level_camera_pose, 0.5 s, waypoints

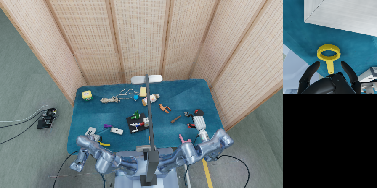R 371 1212 523, -73 60 32, -5 -52 85, 49, tips -35 94 119, -52 131 136, -52 87 95, -55 85 65, -70 83 53. L -368 1384 393, 49 86 -10, 19 0 98, 43, tips 24 96 122, 45 127 140, 38 76 82, 48 74 63, 62 70 51. Camera 1406, -1 84 54, 100 1 0
R593803381427560532495448585049t500500500i500500500m500500500r500500500l500500500 L408846348549586490519500598043t500500500i500500500m500500500r500500500l500500500

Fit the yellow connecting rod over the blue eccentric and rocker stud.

R593803381427560532495448585054t500500499 L410850348549586491519500598040
